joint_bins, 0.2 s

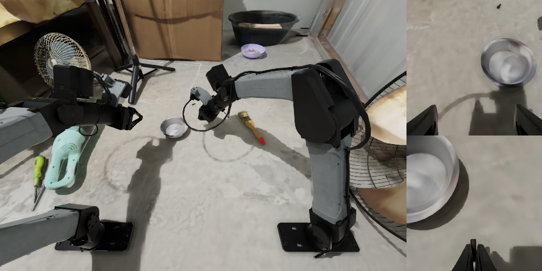R joints 32 123 92 -27 -18 -22, 422 17 64, 27 53 -80, 87 -49 -3, 6. L joints -5 63 46 -27 12 11, 319 243 173, 69 -28 -67, -38 -93 -1, 62. Camera -80 -1 545, 64 1 -77, 1 -100 -1

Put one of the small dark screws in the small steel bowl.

136 131 134 126 133 135 0 128 128 128 128 128 128 162
